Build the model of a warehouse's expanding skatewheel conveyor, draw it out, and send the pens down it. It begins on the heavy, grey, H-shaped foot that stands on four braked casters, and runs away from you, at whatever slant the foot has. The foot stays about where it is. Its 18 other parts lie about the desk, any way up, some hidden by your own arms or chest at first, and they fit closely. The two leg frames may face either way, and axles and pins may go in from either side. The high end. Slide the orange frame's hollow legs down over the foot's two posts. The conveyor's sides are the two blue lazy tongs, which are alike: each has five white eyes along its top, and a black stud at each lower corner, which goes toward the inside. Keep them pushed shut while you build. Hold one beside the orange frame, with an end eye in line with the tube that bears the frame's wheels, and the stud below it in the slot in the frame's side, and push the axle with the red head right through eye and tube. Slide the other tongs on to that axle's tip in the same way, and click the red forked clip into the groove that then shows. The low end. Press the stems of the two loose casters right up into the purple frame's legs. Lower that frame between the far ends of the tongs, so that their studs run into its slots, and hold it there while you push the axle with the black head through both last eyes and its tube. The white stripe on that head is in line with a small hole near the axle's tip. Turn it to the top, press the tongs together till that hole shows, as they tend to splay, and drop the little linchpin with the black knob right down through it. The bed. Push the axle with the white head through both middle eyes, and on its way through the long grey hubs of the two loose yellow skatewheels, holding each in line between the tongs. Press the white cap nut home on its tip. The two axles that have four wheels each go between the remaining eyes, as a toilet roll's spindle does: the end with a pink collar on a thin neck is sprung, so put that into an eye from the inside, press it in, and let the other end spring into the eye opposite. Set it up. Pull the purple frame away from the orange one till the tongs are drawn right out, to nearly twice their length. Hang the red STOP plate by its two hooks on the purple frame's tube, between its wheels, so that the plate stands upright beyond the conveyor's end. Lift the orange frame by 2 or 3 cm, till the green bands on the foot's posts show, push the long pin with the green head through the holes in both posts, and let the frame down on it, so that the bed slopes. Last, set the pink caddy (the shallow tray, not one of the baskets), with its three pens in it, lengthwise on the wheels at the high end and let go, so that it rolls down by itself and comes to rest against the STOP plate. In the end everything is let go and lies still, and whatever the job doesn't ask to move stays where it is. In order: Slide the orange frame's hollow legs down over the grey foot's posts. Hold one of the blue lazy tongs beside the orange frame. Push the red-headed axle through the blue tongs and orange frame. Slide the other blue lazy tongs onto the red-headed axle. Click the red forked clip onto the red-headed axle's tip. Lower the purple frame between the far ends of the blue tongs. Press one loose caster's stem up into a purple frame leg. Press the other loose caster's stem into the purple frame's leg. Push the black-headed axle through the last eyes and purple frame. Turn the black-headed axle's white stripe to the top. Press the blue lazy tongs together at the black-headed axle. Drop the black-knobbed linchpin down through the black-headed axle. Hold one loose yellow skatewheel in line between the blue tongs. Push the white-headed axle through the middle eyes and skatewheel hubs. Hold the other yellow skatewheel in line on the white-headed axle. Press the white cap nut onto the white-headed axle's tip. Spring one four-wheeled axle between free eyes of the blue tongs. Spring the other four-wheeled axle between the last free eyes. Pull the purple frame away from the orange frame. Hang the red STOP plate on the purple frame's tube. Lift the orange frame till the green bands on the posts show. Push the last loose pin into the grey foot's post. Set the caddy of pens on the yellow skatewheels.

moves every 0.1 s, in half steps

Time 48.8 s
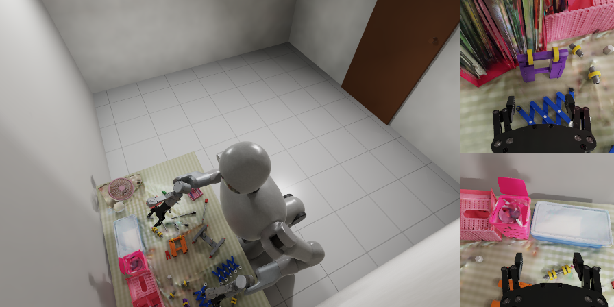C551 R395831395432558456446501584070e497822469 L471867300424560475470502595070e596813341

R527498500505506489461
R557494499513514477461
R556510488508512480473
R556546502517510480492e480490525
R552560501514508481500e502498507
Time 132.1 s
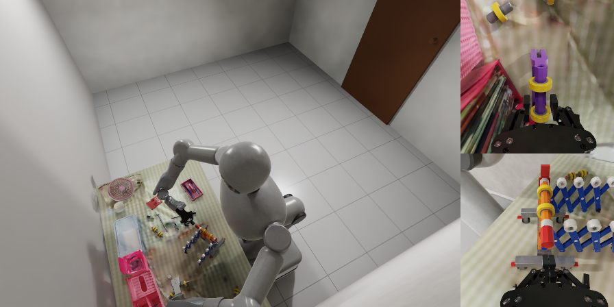C551 R449868405572544446440500420000e439777470 L447876295497600508591500541028e512761281

L499510502
L499512502
L501516504e502518501
L501510502500500500471e504514499
L504504501500500500471
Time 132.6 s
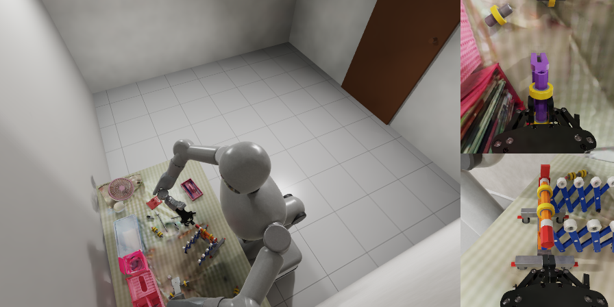C551 R449868405572544446440500420000e439777470 L447878296496600508591500541016e512764282

L502502499498500499483
L502502499500500500486
L502500501500500500485
L502500499500500500485
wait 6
R481512507510504509538 L501478502
R460526513519508518538 L501454504
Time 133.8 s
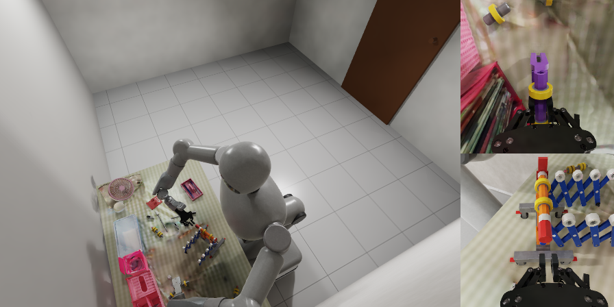C551 R446871405568550447438501421018e439776470 L448876296497600507591500540015e512763281

R455526516521510521529 L493458531510500503490
R460522513521508521510 L488474559520502504490
R474514511514506515500 L492488554518502503490
R475512507511506512500 L488490553517502505490
R473518513514506515500 L483488564521502506490
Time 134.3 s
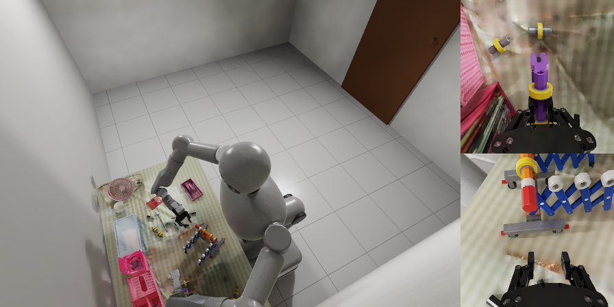C551 R437876408555568451433502426038e438771473 L445870308493597522592498539015e514762280

R471518512516506515500 L478486571523502507490
R471516512516506515500 L475482568522502509490e506524500
R469518512516506515500e505496512 L473476569522500509490e506526500
R471518512514506515500e507500512 L475476568524500510490
R474518509512508514500 L474476565524500511490
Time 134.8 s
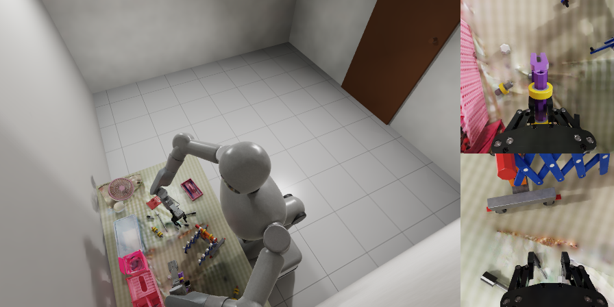C551 R428882411542581459428503431038e439768474 L439865325486590541593498538015e515766280

R474520511514508515500 L471474562522498511490
R472516510516506515500 L470472564522498511490
R472518510516506515500 L469470566522498511490
R472518508514506515500 L469470566522498511490
R472518510514506515500 L469470566521498513490
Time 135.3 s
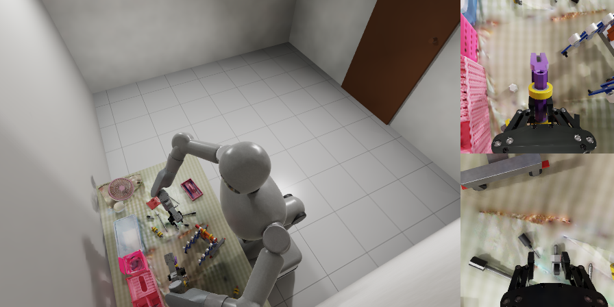C551 R420887414527591469423501437038e438767474 L431858340476579556592500540015e515770281

R472518510516506515500 L471472567521496513490e502532507
R472518508516506515500 L473470569522496511490e503536509
R475518507514504515500e498510493 L473472567524496511490
R488512505508502507500e502512499 L475472570524496511490
R502504499 L476474570522494511490
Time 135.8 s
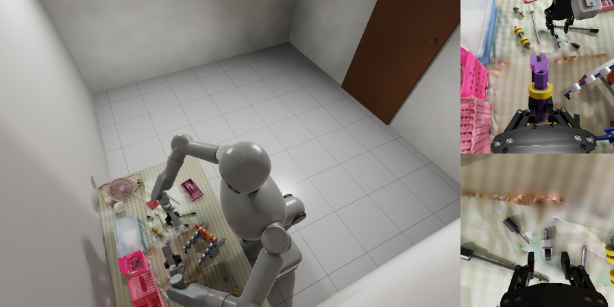C551 R414890416515596479420500440038e437768472 L423850356465564568590502544015e515777283

L476472570522496511490
L480472571522496511490
L481474569522496511490
L488478567522496509490
L493486544515498505490e502530515
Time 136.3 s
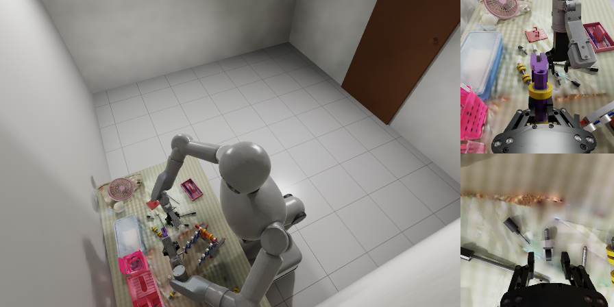C551 R414890416516596479420500440038e437768472 L419845371457548577588502548015e513784287

L497490537511498504490
L493490538511498505490
L497490539511500504490
L496490532510498503490
L495492524508498502490
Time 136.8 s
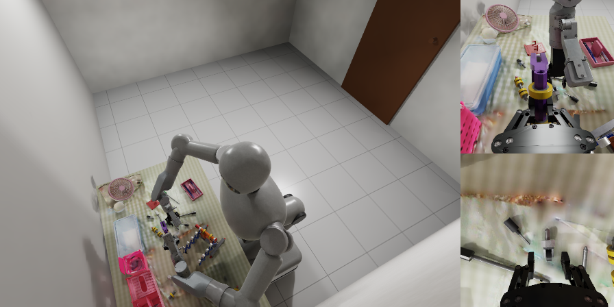C551 R414890416516596479420500440038e437768472 L418843379454540579587501550015e513789290

L497492522508500502490
L497492518508500502490
L497494516506498502490
L497494516506498502490
L498492520505500504490
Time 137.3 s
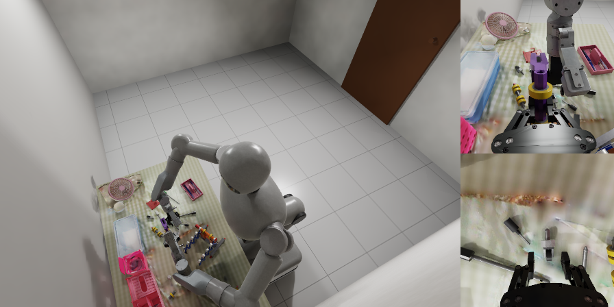C551 R414890416516596479420500440038e437768472 L417842383453536581586500550015e513790292

L498494514
L498496506
L498496501
L497496503
L498496501
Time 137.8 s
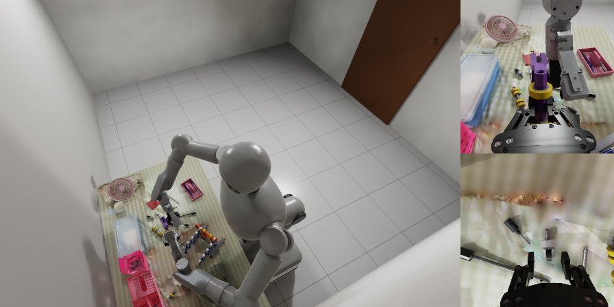C551 R414890416516596479420500440038e437768472 L417842384453535581587501550015e513791292

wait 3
R501518496500496500500
R502532494500492500500
R504530493500492500500
R503524497
R503522497500496500500
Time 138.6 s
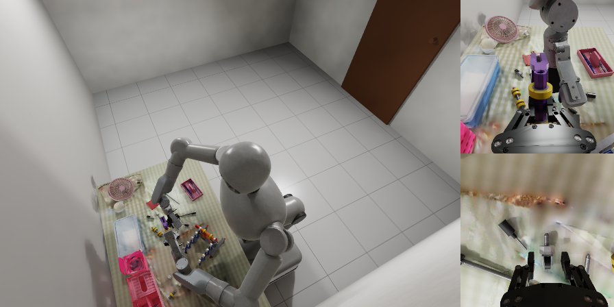C551 R414896415516597480423500437038e437772468 L417841384453535581586501550015e513791292

R505520497
R505516497501496498500
R502510499
R502510499
R505514497
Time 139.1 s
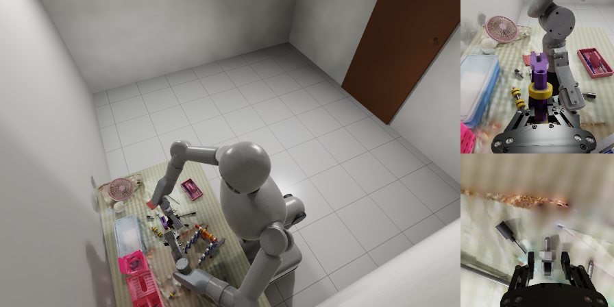C551 R414899415517597480424500435038e437774466 L417841384453535581586501550015e513791292

R506514495
R505508497500500500462
R502504499498500499462
R502502499498500499475
R502500499500500500479
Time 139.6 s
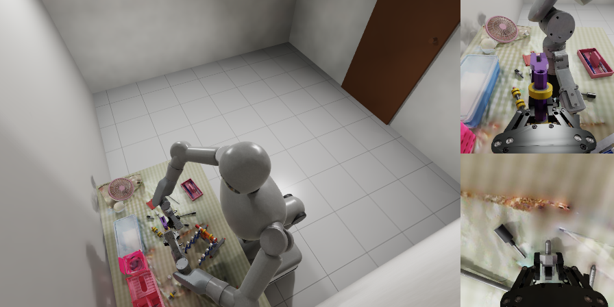C551 R415901414517596480424500435021e437775465 L417841384453535581586501550015e513791292

R502500501500500500479
R502500501500500500479
R500502500
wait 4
R502476499
R502450499498500501490
R495444496485502508490
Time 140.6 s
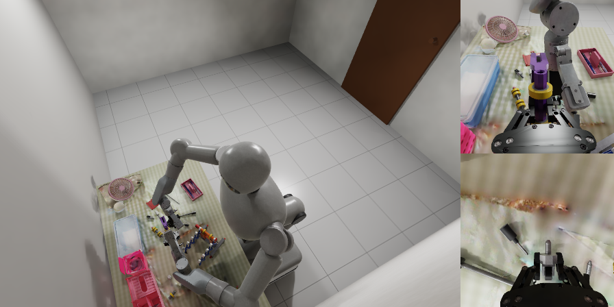C551 R415895414516596478424498435021e437771469 L417841384453535581586501550015e513791292

R490452497476506511490
R494460498469508513490
R494464494464508514490
R497466497464508514490
R498468499466508515490
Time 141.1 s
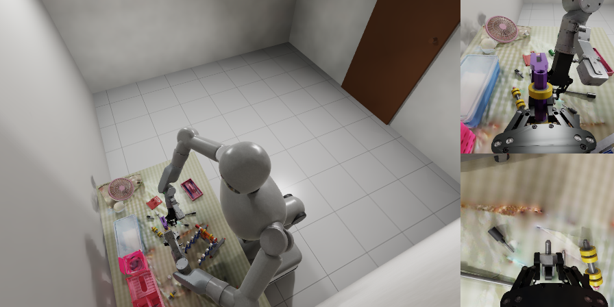C551 R413885412501587450423469445022e444767484 L417841384453535581586501550015e513791292

R500470500467508513490
R499470498467508513490
R499470498466508515490
R501470498466508515490
R502472501467508513490
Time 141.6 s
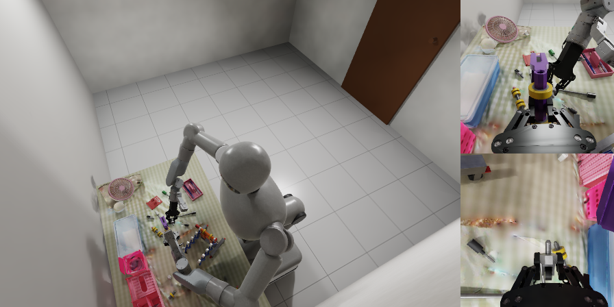C551 R411877411486566426426443464022e451768493 L417841384453535581586501550015e513791292

R500472500465508512490
R498472501467508513490
R499474502469508513490e515524507
R498472499467508513490e512530502
R499474502467508513490
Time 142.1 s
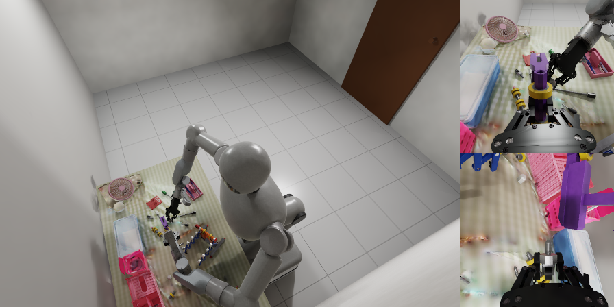C551 R409868410473536411433426490022e453773494 L417841384453535581586501550015e513791292

R502476499467508513490
R501476496467508513490
R502490499481504507490
R504502499
hold
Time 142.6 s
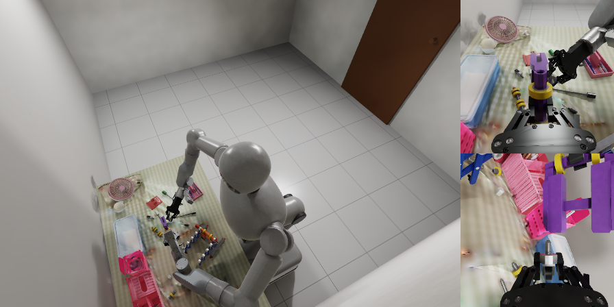C551 R409864410467518407439421506022e453779491 L417841384453535581586501550015e513791292

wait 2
R485500487500500500506
R470500476499500502500
R461496471498500506500
R462498474
R476498482
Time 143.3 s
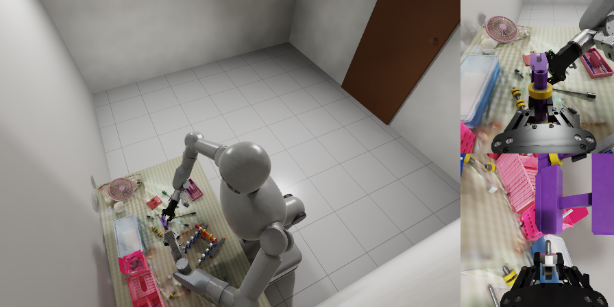C551 R403864405467517407441420506022e451781488 L417841384453535581586501550015e513791292

R491494487
R502492488
R505490485
R504488487
R507488483
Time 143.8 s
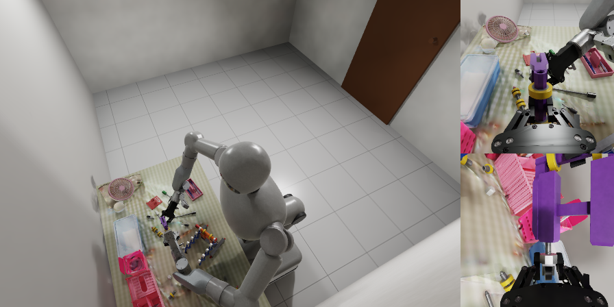C551 R404863402466517407441420507022e451780488 L417841384453535581586500550015e513791292

R507488483
R506492487
R506492487
R507490483
R507490483
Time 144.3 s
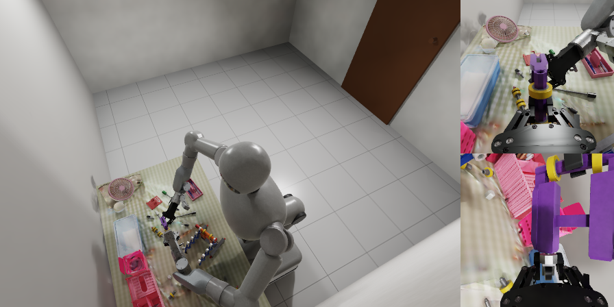C551 R405862400466518408441419506022e451779488 L417841384453535581586501550015e513791292

R506490487
R506490487
R506492487
R508492488
R508492488
R506492487
R506492487
R506492487
R508492488
R506492487
R507494490
R507494490
R507494490
R509492484
R512490481
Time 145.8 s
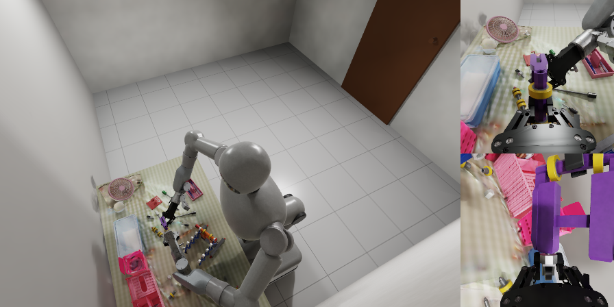C551 R405862399465518408441419506022e451779489 L417841383452535581586501550015e513791292

R512490483
R509490486
R509490486
R509490486 L501502502
R509492486 L501502502
R509492486 L501502502
R509492486 L501502502
R509492486 L501502502
R509492486 L501502502
R509492486 L501502502
R509492486 L501502502
R509492486 L501502502
R509492486 L501502502
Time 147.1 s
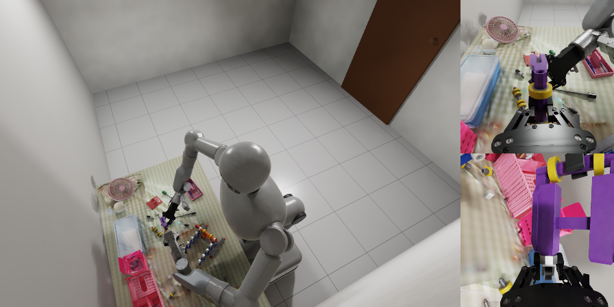C551 R405861399465518408441419506022e451779489 L417841383453535581586501550015e513791292

R504494493498498499514 L501502502
R501498498498498499511 L501502502
R499498498498498499507 L501504502
R494504505
R497504524
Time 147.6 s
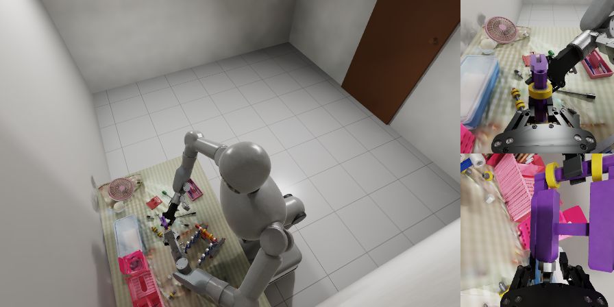C551 R405860398467517407441420507032e451779489 L417841384453535581587500550015e512791292

R500502542
R501506557
R503508557
R488520545518500501505 L473502485501498498490
R474530532535496502505 L447502473
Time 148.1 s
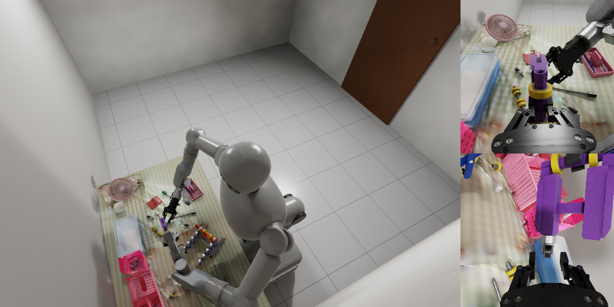C551 R405864408469525408441420498035e453776492 L414843382453535581586499550015e511791293

R463522524538494505500 L456494480
R460518521536494505500 L481492494
R462520522537494503500 L498494501
R462518522538494505500 L498494499
R462518522538494505500 L498494499
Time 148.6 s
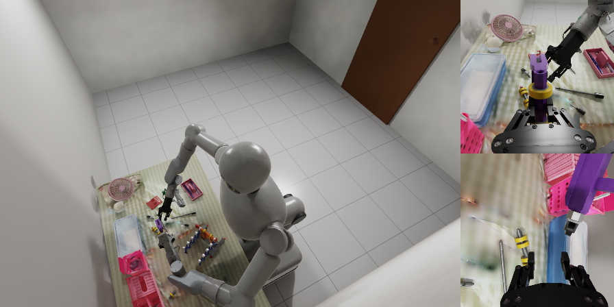C551 R397870413474555421444424466037e452769493 L411842381453535581586500551015e509791295

R463520520536494505500 L498496499
R463520520536494505500 L498496499
R465522519537492503500 L498494499
R463520518537492503500e488500486 L498494499
R461520519538494505500e485504481 L498496499
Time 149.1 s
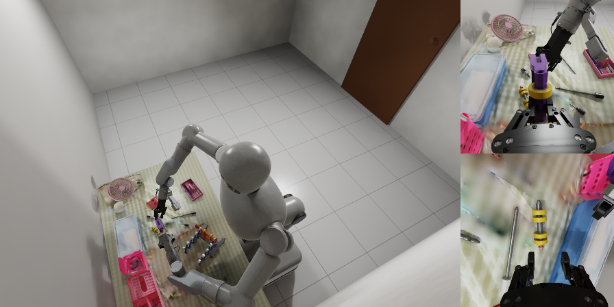C551 R390877418477578442450440438037e448767490 L411842381453535581586500551015e509791295

R463522518536494505500 L498496499
R466522517537492503500 L498494499
R463522518539494503500 L498494499
R463522518539494503500 L498496499
R465522519539492503500 L498496499
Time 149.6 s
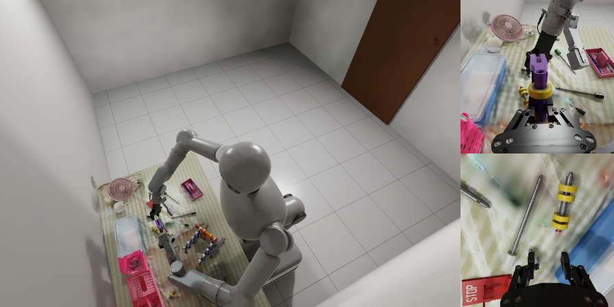C551 R382883423479593471456464418037e442768480 L411842381453535581586500551015e509791295

R464522520538492505500 L498494499
R468520517534494504500 L498494499
R473518515529494502500 L498496499
R475514513524496503500 L498496499
R484508510514498502500 L498494499
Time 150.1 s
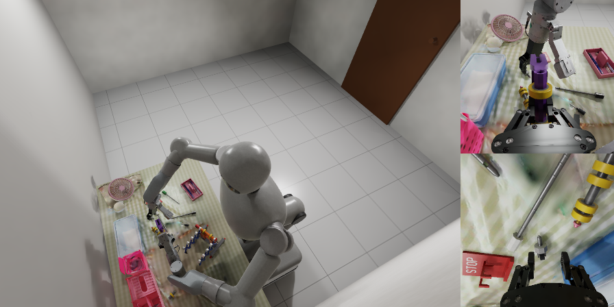C551 R375888426477597494461486409037e436770467 L411842381453535581586500551015e509791295

R489508509510498501500 L498494499
R487508515514498502500 L498496499
R490510512515498500500 L498496499
R490512512515498500500 L498494499
R490512514514498502500 L498494499
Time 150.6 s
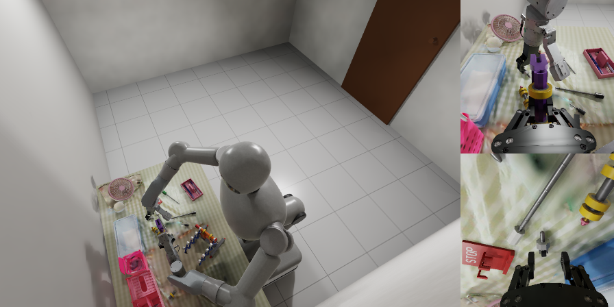C551 R372889428476597505464496407037e435772462 L411842381453535581586500551015e509791295

R490510512512498502500 L498496499
R495506511508500500500 L498496499
R498504508 L498494499
R500502508 L498494499
R500502508 L498496499
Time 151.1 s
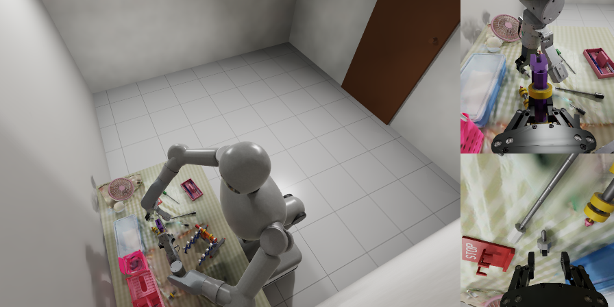C551 R372890428476597509465500406037e435773458 L411842381453535581586500551015e509791295

R500502508 L498496499
R500502508 L498494499
R500502508 L498494499
R500502508 L498496499
R500502506 L498496499
R499500504 L498494499
L498494499
L498496499
L498496499
L498496499
R494518505500498500500 L498494499
R489530507 L498494499
R494532505500496500500 L498496499
R496526501 L498496499
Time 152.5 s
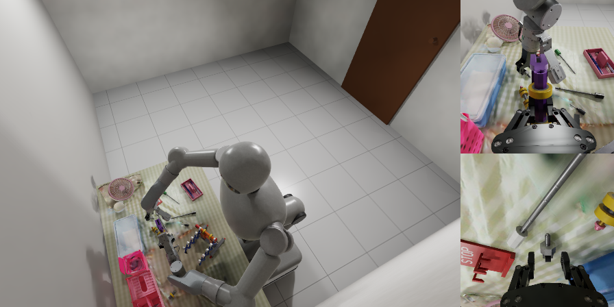C551 R370895430476597508466499406037e435777456 L411842381453535581586500551015e509791295

R496522501501496498500 L498496499
R496520501 L498496499
R496516501 L498496499
R500512500
R501512498
